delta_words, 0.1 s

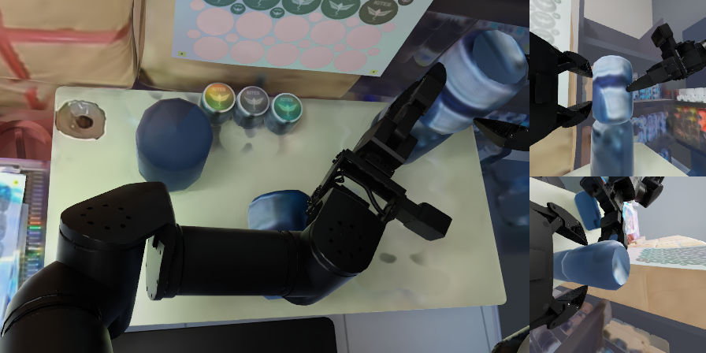R 467 609 358, -84 43 34, 37 -1 93, 92. L 385 602 370, 55 -5 83, 1 100 6, 59. Camera 844, 22 93 31, 97 -23 0

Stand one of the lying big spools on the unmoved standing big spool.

R right 14 near 6 tipaway 0 L left 15 down 1 near 5 tipaway 0 close 1
